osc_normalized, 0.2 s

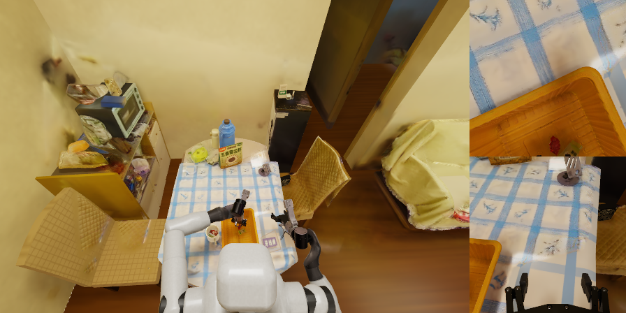R 454 -246 166, 79 16 -59, 18 -98 -2, 71. L 443 -10 72, 13 -4 -99, -33 -94 0, 31. Camera -78 46 1254, 68 -3 -74, -3 -100 1

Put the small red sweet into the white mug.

[0.000, 0.000, 0.000, 0.000, 0.000, 0.000, -1.00, -0.002, 0.002, -0.008, 0.000, 0.000, 0.000, 0.14]
